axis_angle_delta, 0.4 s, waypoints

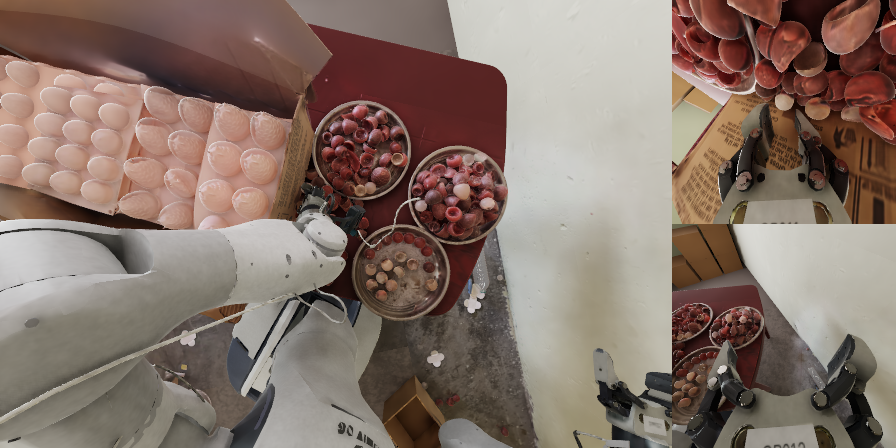R 456 -350 297, 92 25 -29, 25 -97 -2, 126. L 395 285 62, 33 37 -87, -92 -9 -39, 29. Camera 389 200 704, -3 -2 -100, 53 -85 0

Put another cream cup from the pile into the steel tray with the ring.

left position: 0.9 1.1 -2.6; rotation: 0.50 -0.83 0.24 0.2; gripper: 2.9
